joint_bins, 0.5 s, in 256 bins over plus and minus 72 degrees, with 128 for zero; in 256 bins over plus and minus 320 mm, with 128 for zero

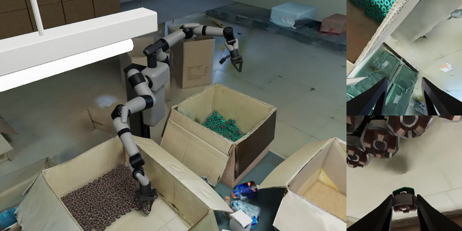R joints 40 109 28 -77 -39 -35 -26, 389 -674 852, 25 -36 -90, 82 57 0, 29. L joints -104 67 -81 -75 -19 -58 -42, 497 309 1202, 44 -18 -88, -35 87 -35, 42. Torso joints 640. Base. Camera 958 -1472 2072, -39 73 -56, 88 47 0

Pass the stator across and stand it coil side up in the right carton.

125 122 128 125 123 128 126 66 128 128 128 128 128 128 128 122 128 128 128 128
